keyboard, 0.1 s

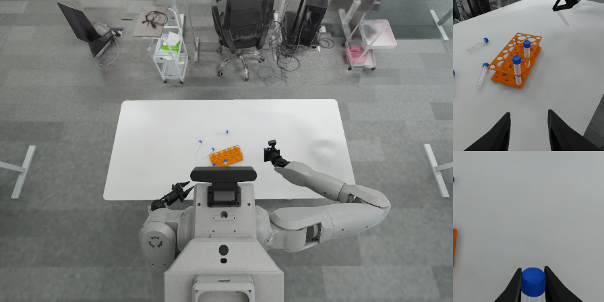R 258 1205 443, -22 66 72, 97 8 22, 20. L -207 1132 199, 71 37 60, 65 0 -76, 34. Camera 1321, 0 94 34, 100 0 0

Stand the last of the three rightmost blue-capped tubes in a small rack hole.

R> a7 r1 s4 i1 j1 x10
